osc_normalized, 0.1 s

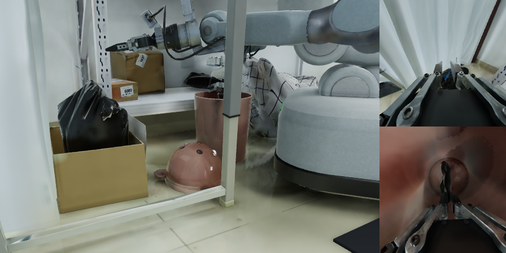R 245 -50 144, 2 11 -99, -27 -96 -11, 8. L 478 345 413, 93 33 -18, 34 -94 0, 20. Camera -10 1095 415, 32 -92 -24, -94 -33 0

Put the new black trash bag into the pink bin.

[0.000, 0.000, 0.000, 0.000, 0.000, 0.000, 1.00, 0.000, 0.000, 0.000, 0.000, 0.000, 0.000, 0.61]
